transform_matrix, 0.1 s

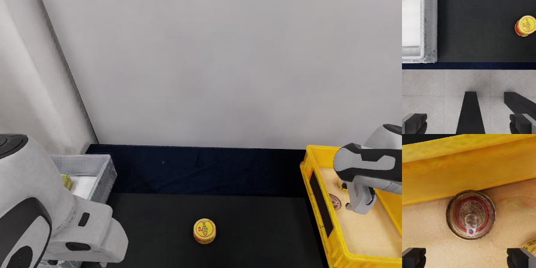R 652 -451 90, 0 9 -100, 97 -26 -2, 75. L 331 251 308, 0 1 -100, 0 -100 -1, 78. Camera 149 10 762, 77 4 -64, 4 -100 -1
right matrix: 0.260 0.966 0.003 0.652 0.962 -0.259 0.087 -0.451 0.084 -0.019 -0.996 0.090; gripper: 0.075
left matrix: 1.000 -0.001 0.002 0.331 -0.001 -1.000 0.014 0.251 0.002 -0.014 -1.000 0.308; gripper: 0.078

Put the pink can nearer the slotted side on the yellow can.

right matrix: 0.252 0.968 0.008 0.658 0.966 -0.252 0.047 -0.458 0.047 -0.005 -0.999 0.075; gripper: 0.078
